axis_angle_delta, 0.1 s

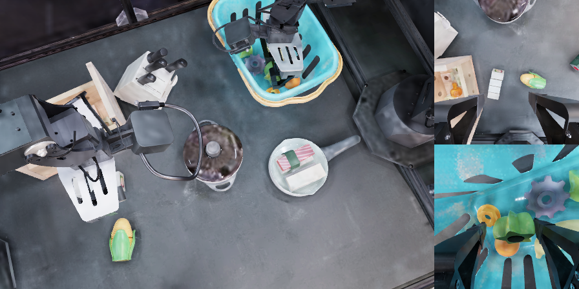R 186 -241 37, -13 15 -98, 96 -21 -16, 54. L 53 120 193, 0 -1 -100, -100 -1 0, 63. Camera -97 -1 704, 25 -10 -96, -35 -94 1

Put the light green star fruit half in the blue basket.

right position: -0.2 -0.2 0.1; rotation: -0.09 0.55 -0.83 1.2; gripper: 6.0
left position: -0.2 0.1 0.2; rotation: 0.15 -0.92 0.35 0.2
